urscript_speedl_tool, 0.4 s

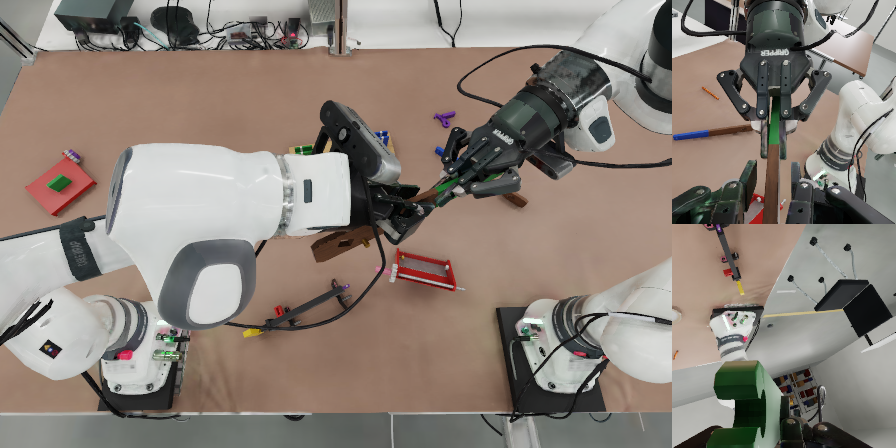R 146 432 208, -74 42 -53, 43 -31 -85, 10. L 108 422 191, 81 54 22, 44 -32 -84, 29. Camera 934, -1 94 35, 100 1 0

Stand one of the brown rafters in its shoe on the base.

speedl(in_tool([-0.001, 0.000, 0.000, 0.00, 0.00, 0.00]), a=5) # right
rq_move(255) # right
speedl(in_tool([-0.001, 0.001, 0.001, 0.01, 0.00, -0.01]), a=5) # left
rq_move(254) # left
